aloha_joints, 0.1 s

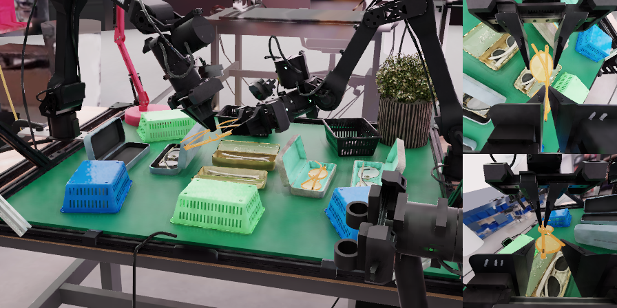R joints -3 114 48 47 -46 6, -95 8 114, -67 70 -23, 73 60 -31, 42. L joints -21 103 76 -36 -11 -60, -128 46 133, 1 -50 -87, -74 -59 33, 4. Camera -1178 -266 485, 91 23 -35, 25 -97 0
[-0.362, 1.792, 1.327, -0.621, -0.198, -1.044, 0.05, -0.056, 1.986, 0.845, 0.812, -0.794, 0.101, 0.53]

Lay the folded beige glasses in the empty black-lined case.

[-0.363, 1.791, 1.327, -0.620, -0.198, -1.044, 0.00, -0.055, 1.986, 0.845, 0.812, -0.793, 0.101, 0.76]
